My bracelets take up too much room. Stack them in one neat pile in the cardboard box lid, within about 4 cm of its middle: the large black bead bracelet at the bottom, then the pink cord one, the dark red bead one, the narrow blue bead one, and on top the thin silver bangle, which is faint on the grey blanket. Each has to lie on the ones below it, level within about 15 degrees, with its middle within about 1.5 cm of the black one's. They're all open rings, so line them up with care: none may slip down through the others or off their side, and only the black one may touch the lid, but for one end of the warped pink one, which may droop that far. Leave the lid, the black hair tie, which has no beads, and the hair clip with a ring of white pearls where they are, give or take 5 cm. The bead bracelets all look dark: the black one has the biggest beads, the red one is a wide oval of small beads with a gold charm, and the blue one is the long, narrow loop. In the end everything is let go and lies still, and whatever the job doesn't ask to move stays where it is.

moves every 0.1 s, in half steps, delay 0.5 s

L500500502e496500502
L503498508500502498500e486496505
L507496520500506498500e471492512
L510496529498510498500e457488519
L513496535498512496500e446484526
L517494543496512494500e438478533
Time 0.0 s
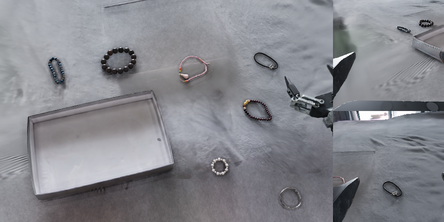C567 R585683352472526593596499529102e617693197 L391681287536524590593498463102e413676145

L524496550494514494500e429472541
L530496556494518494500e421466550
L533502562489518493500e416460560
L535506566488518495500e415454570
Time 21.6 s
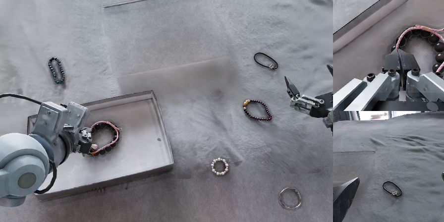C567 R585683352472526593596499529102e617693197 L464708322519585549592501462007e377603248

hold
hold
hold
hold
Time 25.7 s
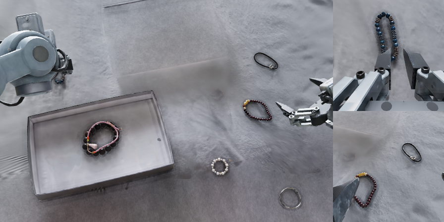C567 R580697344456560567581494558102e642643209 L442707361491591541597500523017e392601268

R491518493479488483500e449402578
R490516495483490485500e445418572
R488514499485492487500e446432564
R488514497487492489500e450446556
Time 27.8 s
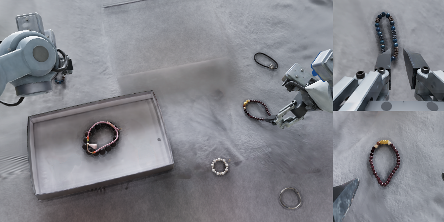C567 R573707340467590527564500577097e622588249 L442707361491591541597500523017e392601268

R496510502500504500486
R494512502500504500500
R494508504
R492508505500504498500
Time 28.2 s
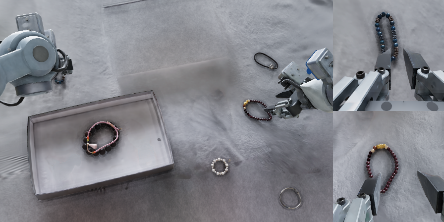C567 R571709342468590529567500574041e621588251 L442707361491591541597500523017e392601268

R490510505e485494515
R492508501e485492513
R498510500500502500500
R498512500
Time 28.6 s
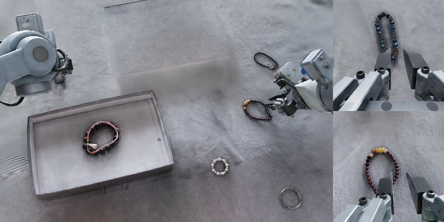C567 R570711343469590530569500572019e618586254 L442707361491591541597500523017e392601268

R498510500
R496508500
R496506500
R498506500
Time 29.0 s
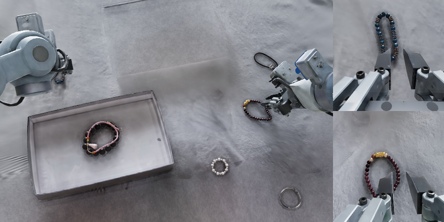C567 R569712344470590531571499571019e616586256 L442707361491591541597500523017e392601268

R498504500
R498506500
R500508500
R500500500
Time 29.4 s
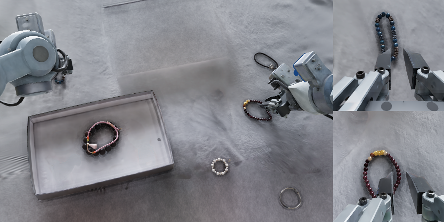C567 R569714344470590531571500570019e616586257 L442707361491591541597500523017e392601268

R500500500
hold
hold
R500502498500500500491
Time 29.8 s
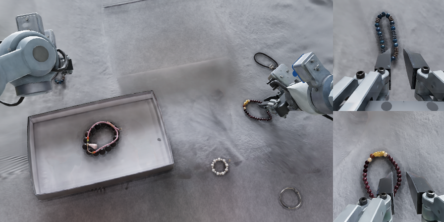C567 R568715344470590531571499570019e616587258 L442707361491591541597500523017e392601268

R500502498500500500491
R500502498500500500484
R500502500500500500488
R500502500500500500495
R500500500500500500495
R500500500500500500495
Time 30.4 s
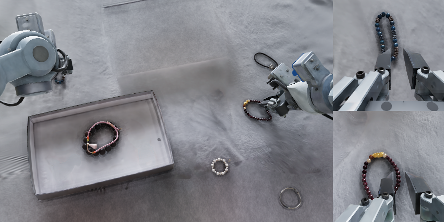C567 R568715345470590531571499570014e616587258 L442707361491591541597500523017e392601268

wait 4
R500480500
R500460500
R478434498504502502495
R457422493506504504495
R414438482506504506495
R386458476506504506495e460458503
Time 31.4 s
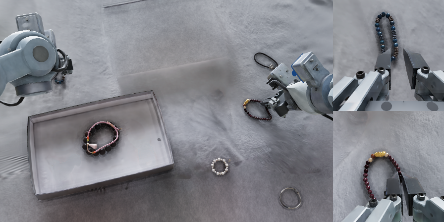C567 R568715344470590531571499570005e616586257 L442707361491591541597500523017e392601268

R367480463504500504495e445460522
R369490465504502502496
R367496463504502504495
R367500461504500504496
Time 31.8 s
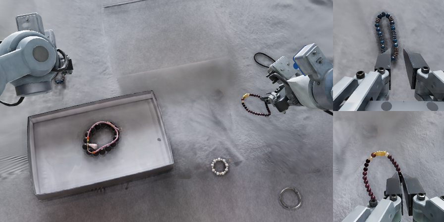C567 R563703343470589534574499568005e615581253 L442707361491591541597500523017e392601268

R369500461504502504496
R367498463504502506496
R367498463504502506495
R369498463504502504496
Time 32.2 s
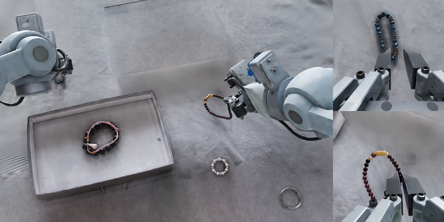C567 R538699338470587539577498564005e606575256 L442707361491591541597500523017e392601268

R369498463504500504496
R369498465504502504496
R384502470504502504496e440542558
R394502476504502504496e456556559
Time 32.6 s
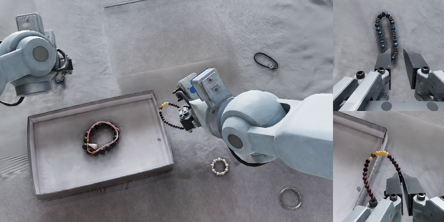C567 R513698332469585543579498561005e593573266 L442707361491591541597500523017e392601268

R424514481500502506496
R447520486
R480514497e494534525
R490504499e507526516
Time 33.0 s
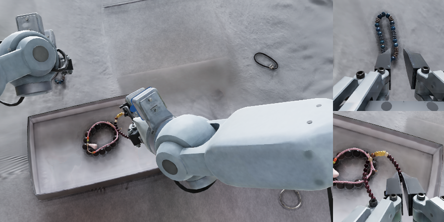C567 R488699325469583547581498558005e575574275 L442707361491591541597500523017e392601268

R494500500
R496498500
R498496502
hold
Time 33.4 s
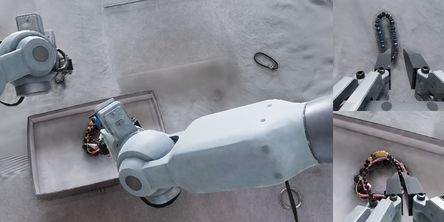C567 R475702322468581548582498558005e568582283 L442707361491591541597500523017e392601268

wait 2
R498504504502502502496
R498510506
R500516506e520546523
R502512504e530556526
R498512498
R496512496
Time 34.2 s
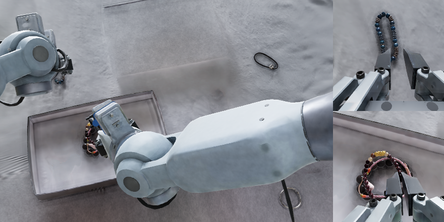C567 R474702322467581548582499557005e569586286 L442707361491591541597500523017e392601268

R500512498e515538515
R500510498e519544517
R498508494498502500514
R498502496500500500511
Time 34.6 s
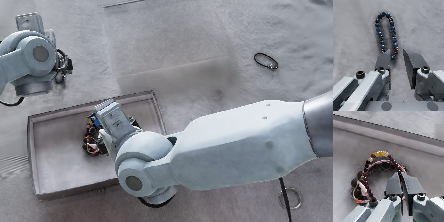C567 R474704324467581549582499557005e573592289 L442707361491591541597500523017e392601268

R500500498500500500507
hold
hold
hold
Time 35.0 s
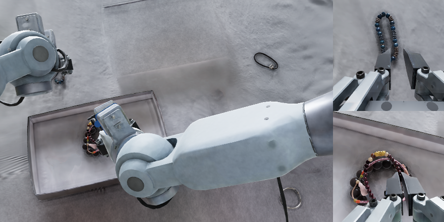C567 R474705324467581549582498557006e575598291 L442707361491591541597500523017e392601268

hold
hold
hold
hold
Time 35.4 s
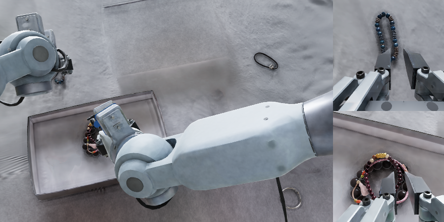C567 R474705324468581550582498556015e575598291 L442707361491591541597500523017e392601268

hold
R502478500
R504456498
R537444491500500500500
R573450479498498498500e593486461
R604474466496498496500e617498450
R615494458496498498500
R625508453496500496500
R627512451494500496500
R625510451494498496500
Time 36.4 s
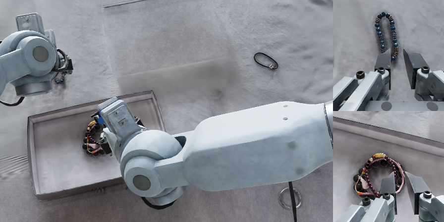C567 R479698322468582548583499556015e583594287 L442707361491591541597500523017e392601268

R627510453
R625510453496500498500
R625512453494500498500e601558336
R621510455494502498500e585592319
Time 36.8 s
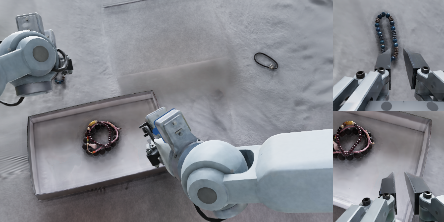C567 R503697314469584546582499557015e607596272 L442707361491591541597500523017e392601268

R623508457494502496500
R617508458
R647508453496500496500e445334325
R676510443494504496500e407296320
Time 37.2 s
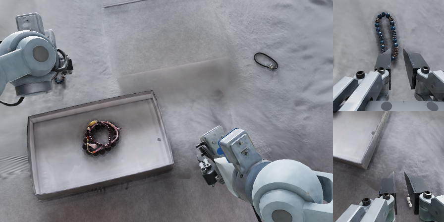C567 R529699305471586542581499559015e631605246 L442707361491591541597500523017e392601268

R708510437492508497500e383300326
R710512437494512496500e387344354
R690512442494512496500e410400398
R620522461494510496500
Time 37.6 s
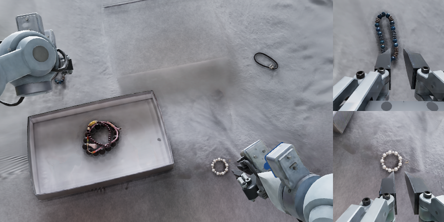C567 R547701298471587539580499560015e638607219 L442707361491591541597500523017e392601268

R559528484
R524518492
R510508497
hold
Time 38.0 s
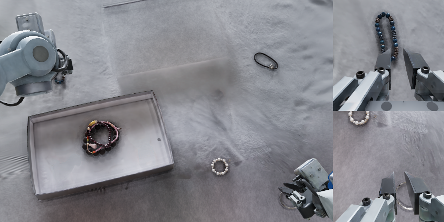C567 R575703288472589536579500561015e624580199 L442707361491591541597500523017e392601268

hold
L498502504
L499506508500502500500
L497508512500504500500e488528501
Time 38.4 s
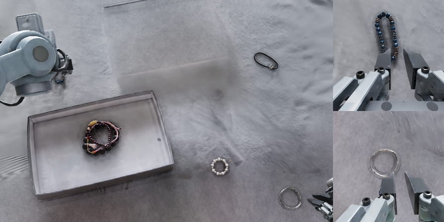C567 R587707284475590535581500558015e620576195 L442707361491591541597500523017e392602268

L497510512e484534501
L498506506
L500506506502502498500
L499506510
L497512508e492526503
L497508508500502500500e490530503
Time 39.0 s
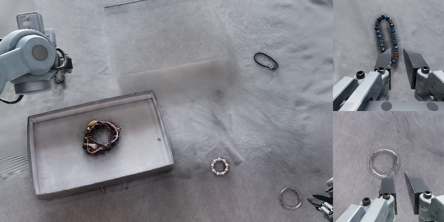C567 R587707284475590535581500558015e620576195 L441708362491591541598500521017e391604269

L499510508
L499510510
L499510510500502500500
L500506506
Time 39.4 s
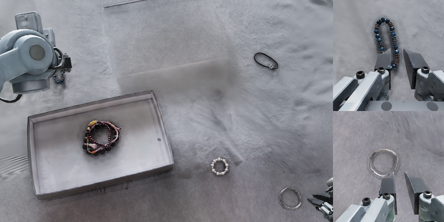C567 R587707284475590535581500558015e620576195 L441710364492590542598499520017e390607269

L498508504e494520502
L500512506e494524502
L500514504
L500508502
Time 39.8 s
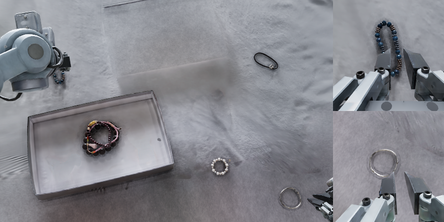C567 R587707284475590535581500558015e620576195 L440712365493590542598499519017e389611269

L500506502
L500506502
L500508502
L502508502
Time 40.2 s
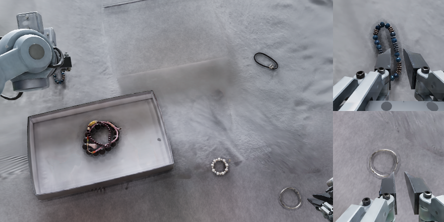C567 R587707284475590535581500558015e620576195 L440713366493591542598499518017e389614270

L500508502e496516500
L502508502e494518500
L500508500
L500506500
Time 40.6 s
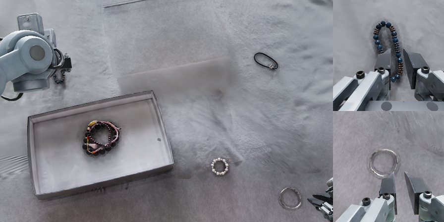C567 R587707284475590535581500558015e620576195 L440715366493591542598499518017e389615270

L500506502
L500506502
L500508500
L500508500500502500493
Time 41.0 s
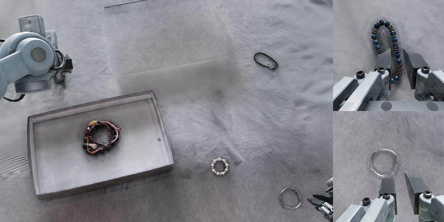C567 R587707284475590535581500558015e620576195 L440716366493591542598499518017e388617270

L500500500500500500493
L500500500500500500495
hold
hold
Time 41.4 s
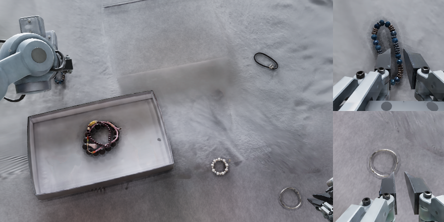C567 R587707284475590535581500558015e620576195 L440717367493590542598499519017e388617270

L500502500500500500489
L500502500500500500489
L500500500500500500495
L500500500500500500495
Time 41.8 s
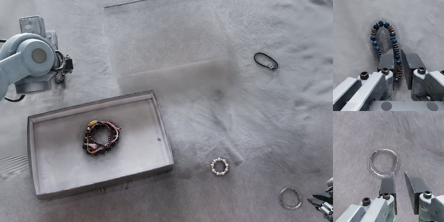C567 R587707284475590535581500558015e620576195 L440717367493590543598499518011e388618270

L500500500500500500495
hold
hold
hold
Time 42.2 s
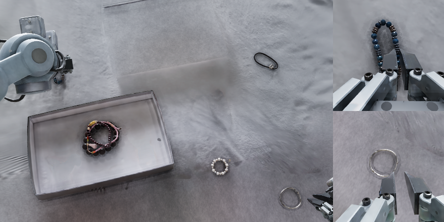C567 R587707284475590535581500558015e620576195 L440717367493590543598499518006e388617270

hold
L500482500500504500495
L502462498500506500495
L516442477500518500495
L535436453500530498495
L557448426500540498495
L569462405498546498495
L578474390498550498495e476470452
L576476392498548498495e483464455
